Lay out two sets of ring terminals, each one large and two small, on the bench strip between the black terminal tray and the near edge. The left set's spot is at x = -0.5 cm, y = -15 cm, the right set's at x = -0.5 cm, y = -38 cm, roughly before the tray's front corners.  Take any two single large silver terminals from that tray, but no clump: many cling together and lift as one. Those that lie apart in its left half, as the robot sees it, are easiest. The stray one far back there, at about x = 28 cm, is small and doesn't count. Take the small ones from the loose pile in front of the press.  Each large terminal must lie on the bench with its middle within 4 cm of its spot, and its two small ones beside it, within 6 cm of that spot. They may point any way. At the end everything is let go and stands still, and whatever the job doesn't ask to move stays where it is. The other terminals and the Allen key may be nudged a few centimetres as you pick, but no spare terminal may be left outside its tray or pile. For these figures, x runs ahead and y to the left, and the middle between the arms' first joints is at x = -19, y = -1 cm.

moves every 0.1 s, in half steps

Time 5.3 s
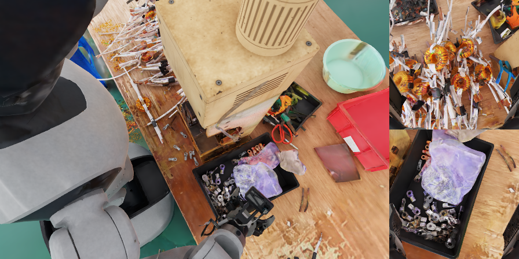C571 R547687262560556557571495430121e439673208 L494647424578559521525501403121e382660386

R483510508498492501500
R465518517498486501500
R452526523498482501500
R446530525497480502500
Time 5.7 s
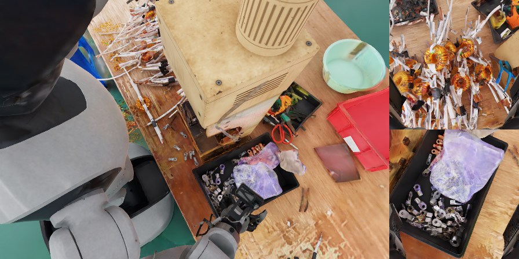C571 R541690265554557562578494437121e436671207 L494647424578559521525501403121e382660386

R443532525498478504500
R444532526498478504500
R445532524498480504500
R443532525497480502500e486470460
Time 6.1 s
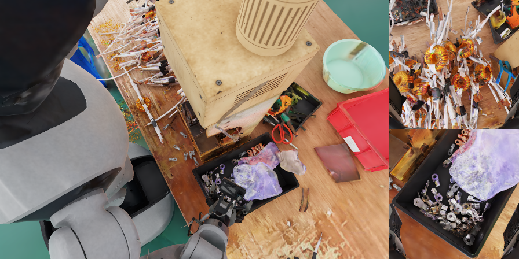C571 R530696270544558569586495450121e432668204 L494647424578559521525501403121e382660386

R443532525497478502500e493466449
R440536524495476504500
R443534525495478504500
R443532525498478504500e508472458
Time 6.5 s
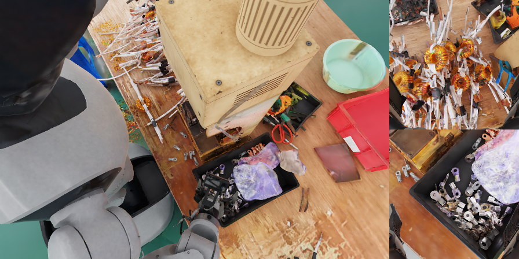C571 R519702275532560573593495463121e431663198 L494647424578559521525501403121e382660386

R449528523498480504500e517466448
R453530515495482504500
R463522514497484502500
R476514509498492501500e521478465
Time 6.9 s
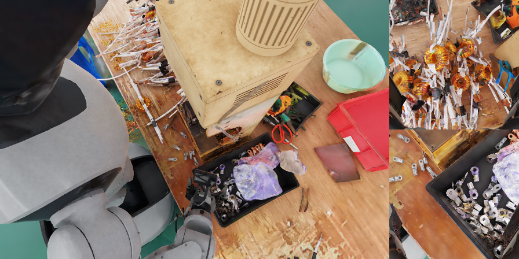C571 R512706279523561575596496473121e433659192 L494647424578559521525501403121e382660386

R482510506498494501500e526474459
R477514506496490501500
R481510508498492501500
R485508507500494500500e518484478
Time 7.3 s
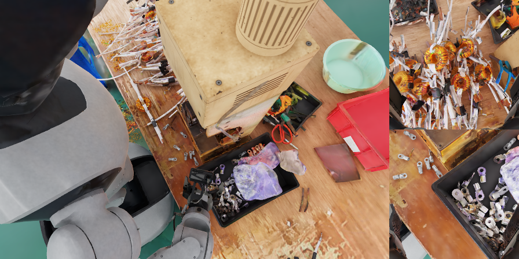C571 R509708280520562576597496478121e436656187 L494647424578559521525501403121e382660386

R487508506500494500500e523480474
R482512504498492501500
R485510504498494501500
R487508503
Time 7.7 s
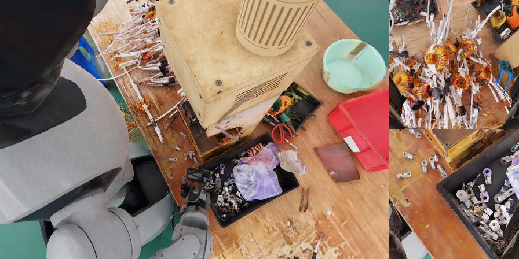C571 R506709281517562576598496481121e439654184 L494647424578559521525501403121e382660386

R491504502e518488484
R494502502e518488484
R493502501
R496500501
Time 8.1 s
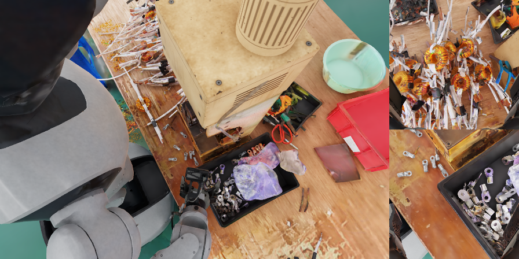C571 R506710281517563576598496482121e441653182 L494647424578559521525501403121e382660386

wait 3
R490510513496490498491
R481518525491482495491
R477528539487474493481
R473532547485470491486e572526507
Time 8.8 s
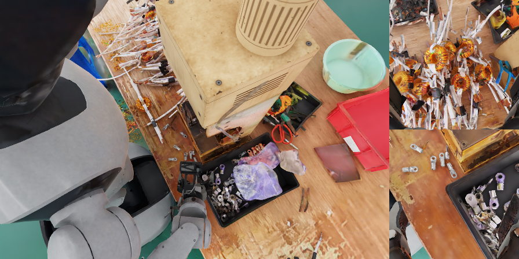C571 R501714286508568573600493496105e448656183 L494647424578559521525501403121e382660386

R473532550484468490478e578528515
R472532548483466491485
R473532550484466490477
R477532551486468488484
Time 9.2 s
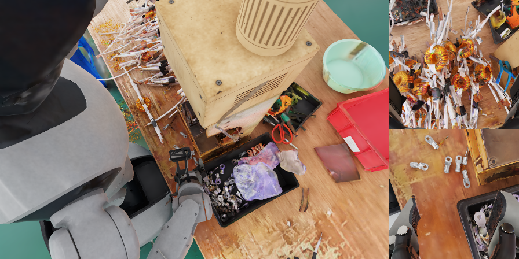C571 R495721295496576565597487520078e461662188 L494647424578559521525501403121e382660386

R474532551485470491478
R475532553485470491485e567532552
R475534553487468490478e571528554
R479536547486466488485
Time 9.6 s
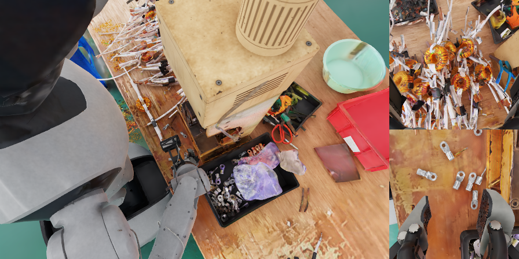C571 R489729303488583554589485543052e472669198 L494647424578559521525501403121e382660386

R489522532491482492491
R489516532493486495485e541508536
R488524527489482493486e551504539
R491524525489480493491
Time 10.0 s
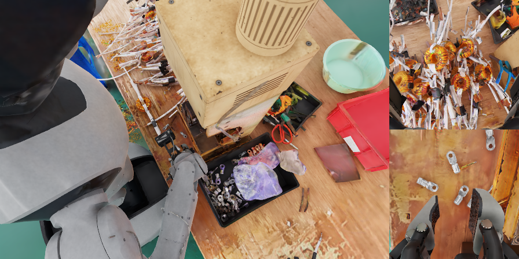C571 R486733309485587546582485555035e479671206 L494647424578559521525501403121e382660386

R496514518495488497500
R495510517498490497487e533498522
R494512515495490497487e540494522
R499514511493490495491
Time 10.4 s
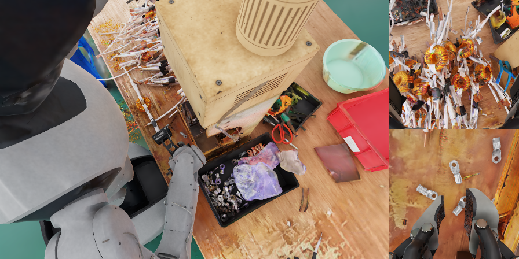C571 R484736311483589542577486562022e485672211 L494647424578559521525501403121e382660386

R502512512496492495500
R499508511498494497500
R499506511498494497500e534492517
R499508511498494497500e539488517
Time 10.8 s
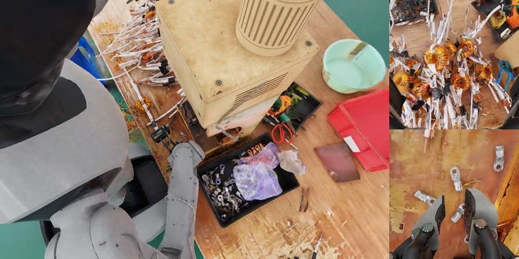C571 R483738313482590539574486565021e488672214 L494647424578559521525501403121e382660386

R503508508496494495500
R504506505
R501500504
Re514494504
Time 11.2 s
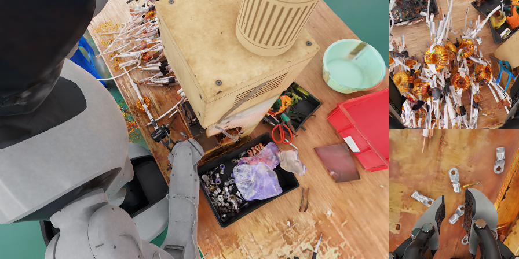C571 R483739314483591538573486567021e490671216 L494647424578559521525501403121e382660386

Re514494504
R506500501
R504500502
hold
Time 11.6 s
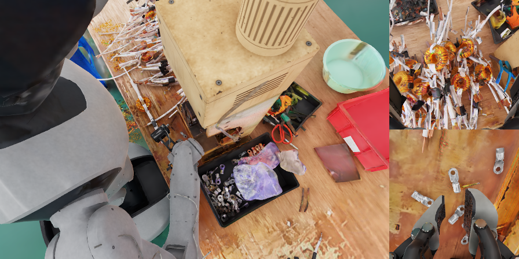C571 R483739314483591538573486567021e492670216 L494647424578559521525501403121e382660386

hold
hold
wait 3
R499516506
R499532511
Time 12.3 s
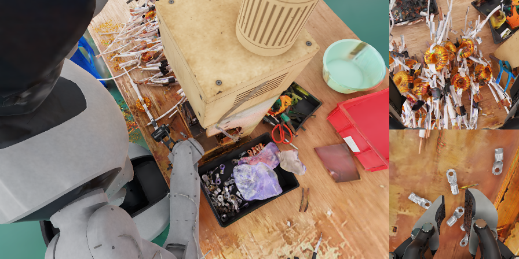C571 R483741315483591538573486567021e492670217 L494647424578559521525501403121e382660386

R497538510
R498536507e511498514
R500528503e517494509
R502520499
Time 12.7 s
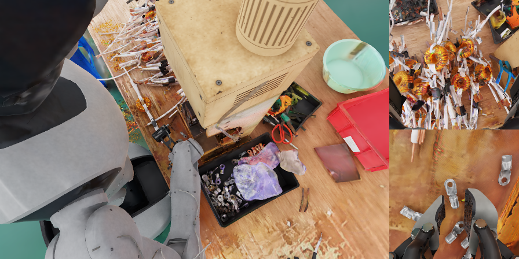C571 R483747316483591538573486567021e493671220 L494647424578559521525501403121e382660386

R503510498500498500479
R500502497500498500479
R502500499499500498490
R502502499499500498493
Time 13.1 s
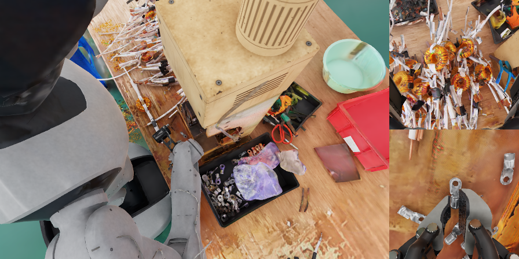C571 R483748316483591538573486567008e493670220 L494647424578559521525501403121e382660386

R500500500500500500493
R500500500500500500493
R499488498
R499476498
R499458493
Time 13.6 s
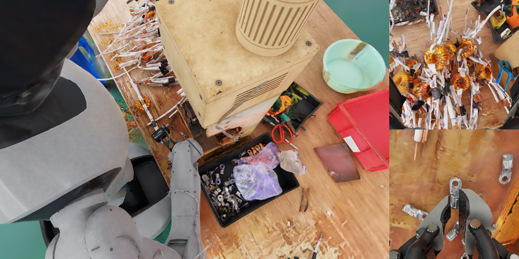C571 R482745316483591537573486567008e494670219 L494647424578559521525501403121e382660386

R500448487
R501466492e516486488
R502488499e513490497
hold
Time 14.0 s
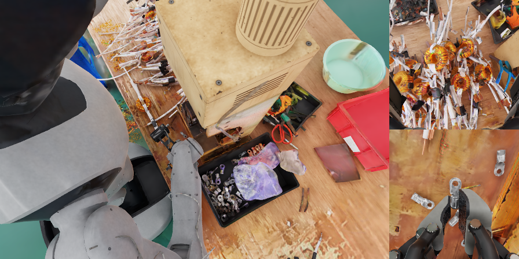C571 R482739314483591538573486567008e495668216 L494647424578559521525501403121e382660386

hold
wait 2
R503498478500508500493
R505496458500516500493
R504498438498522501493
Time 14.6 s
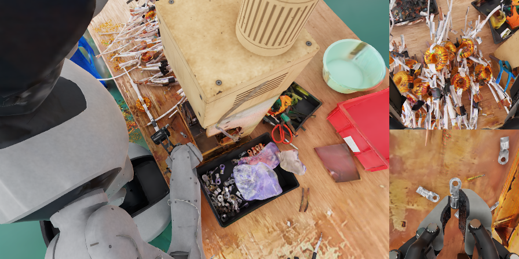C571 R483738310486591539578486561008e495666211 L494647424578559521525501403121e382660386

R505498432498524501493
R507500428498524501493
R510500429500524500493
R512502429499524498493
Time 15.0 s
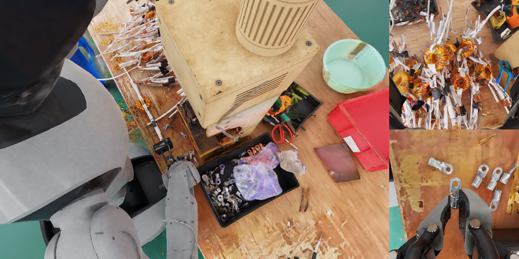C571 R485738297493591542588486546008e492660198 L494647424578559521525501403121e382660386

R512504429497524500493
R514504430498524501493
R516504431498524501493
R518508429497524500493e484456451
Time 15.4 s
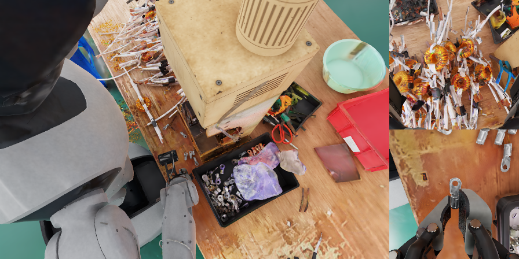C571 R488738284500591542594486530008e491651188 L494647424578559521525501403121e382660386

R519512434497524500493e485458458
R508510455498514501493
R505514465498510501493
R508518471500514500493
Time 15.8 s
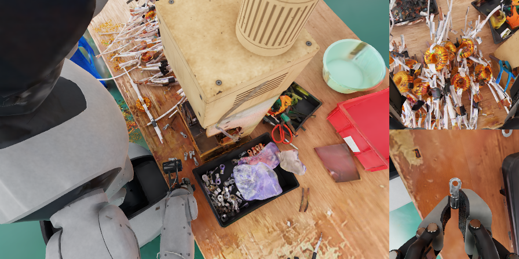C571 R490740276505591542597486519008e489646183 L494647424578559521525501403121e382660386

R509520467497514500493
R506518472497510500493
R503516485
R501518492
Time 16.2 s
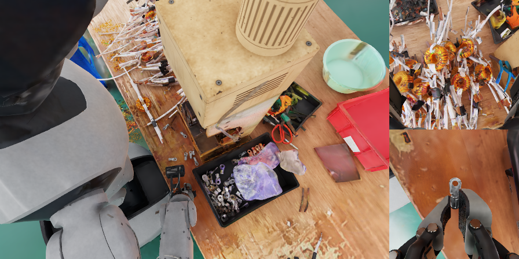C571 R491744272508591541598486513008e488644181 L494647424578559521525501403121e382660386

R500516497
R498516497500502500493
R499514498
R498514497
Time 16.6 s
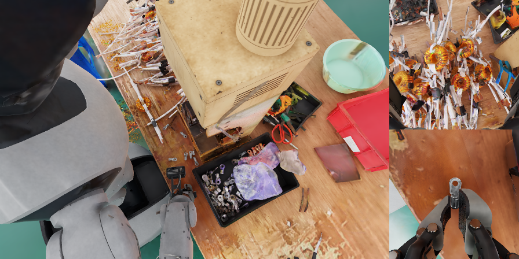C571 R492746272509591541598485512008e488645182 L494647424578559521525501403121e382660386

R497512500
R496508498500500503514
R497502500500500503509
R500500500500502500506
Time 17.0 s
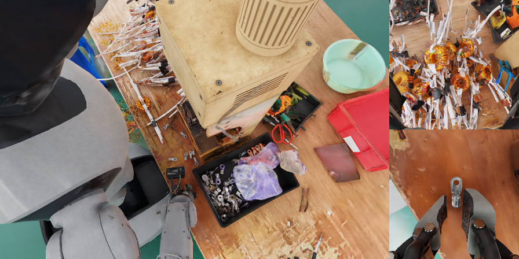C571 R491747272508591541598487512017e487646182 L494647424578559521525501403121e382660386

hold
hold
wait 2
R500480500
R500460500
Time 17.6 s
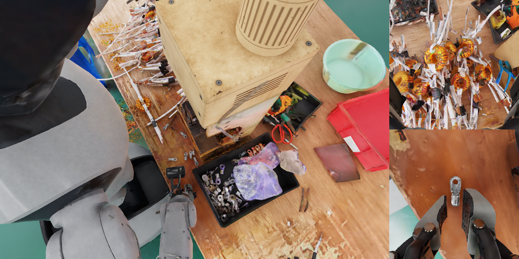C571 R491745272508591541598486511017e488645181 L494647424578559521525501403121e382660386

R510434503497496500500
R518418504493494498500
R538422516496494495500
R547434521498496497500
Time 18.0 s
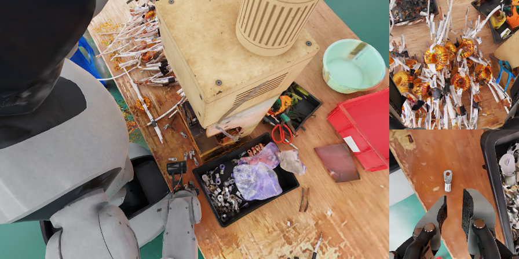C571 R494731273506593537598487515017e491640180 L494647424578559521525501403121e382660386

R560458521496496495500
R566472525498496497500
R567490526498498497505
R571496528498498497505
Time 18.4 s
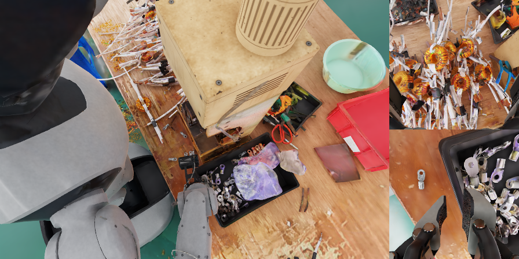C571 R506727277506594534597487519019e494643184 L494647424578559521525501403121e382660386

R565506530498498497505
R565512530498498497500e503548536
R539510520e499532524
R532514518
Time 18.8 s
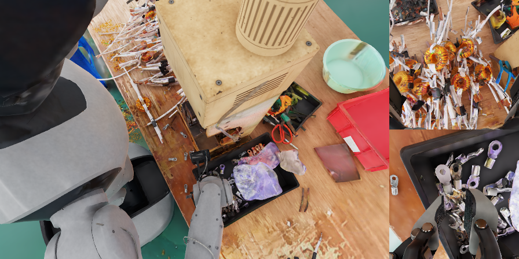C571 R516729281507594533597486521022e495650190 L494647424578559521525501403121e382660386

R531520516499500498500
R532520515497500500500
R517512512
R515512509500498500500
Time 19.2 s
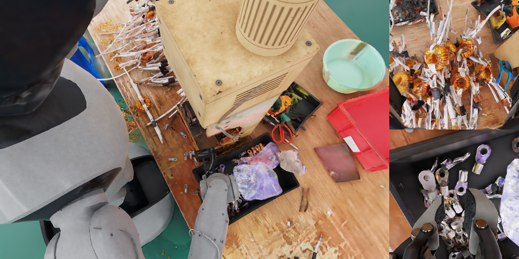C571 R521732283507595532597486522022e496653194 L494647424578559521525501403121e382660386

R512514508
R513512507
R511510507499500498500
R509510505
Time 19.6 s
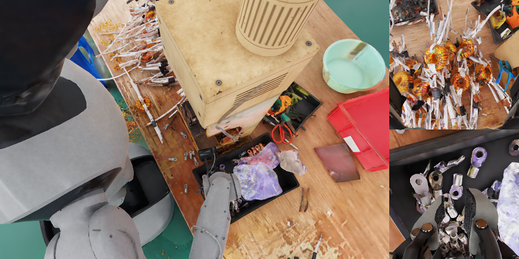C571 R523734284507595531596485523022e497655196 L494647424578559521525501403121e382660386

R508510507
R509510505
R509508505498500501500
R505506503
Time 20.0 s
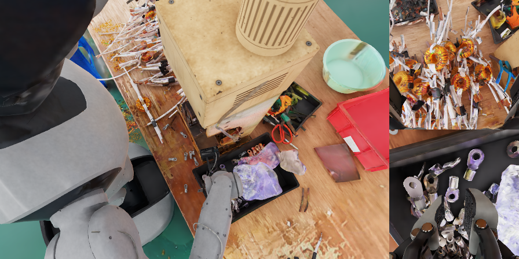C571 R524736285507595530596486523022e497656197 L494647424578559521525501403121e382660386

hold
hold
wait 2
R500518503
R501536504
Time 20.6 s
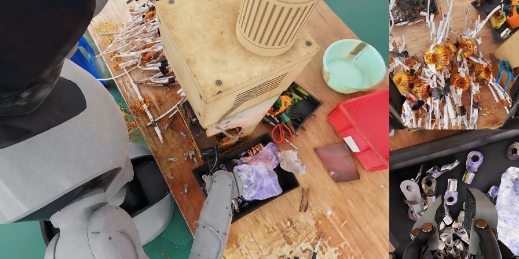C571 R525738286507595530596486523022e497657198 L494647424578559521525501403121e382660386

R498546504
R497544502
R494534499
R496524498
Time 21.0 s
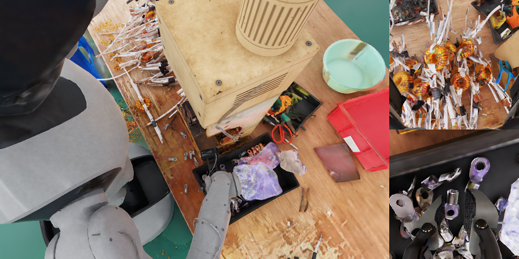C571 R525745286507595530596486523022e496659201 L494647424578559521525501403121e382660386

R497512500500498500478
R497506500500498500478
R497502500500500500489
R497502500500500500490
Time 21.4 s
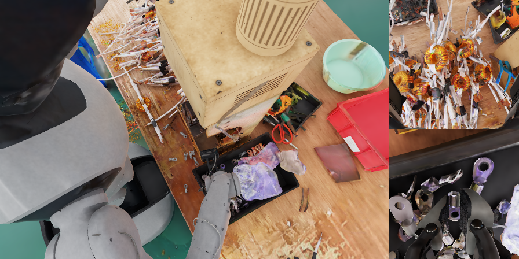C571 R525746286507595530596486524012e496659201 L494647424578559521525501403121e382660386

R497502500500500500490
R498486497
R496470495
R497442490
R495422484
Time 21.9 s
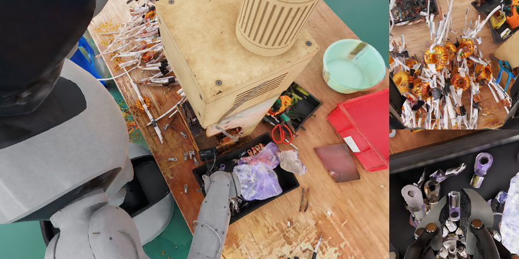C571 R523739285506595530596486524012e496657198 L494647424578559521525501403121e382660386

R495418481
R495424478e498470466
R500456484e495484481
R501486494
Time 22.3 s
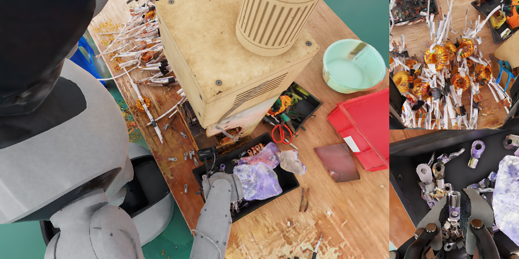C571 R522727283507595531596486524012e497652193 L494647424578559521525501403121e382660386

hold
hold
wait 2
R481494492500504500490
R460492488500510500490
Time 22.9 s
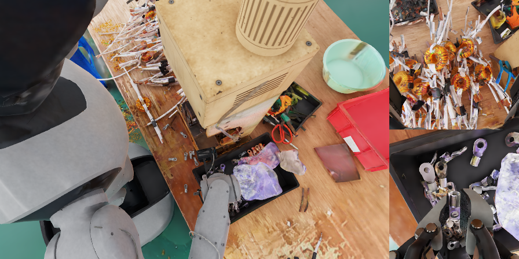C571 R520727282508595530597485521012e496652192 L494647424578559521525501403121e382660386

R441496493500510500490
R433498499500510500490
R427500507500510503490
R426502513500510503490
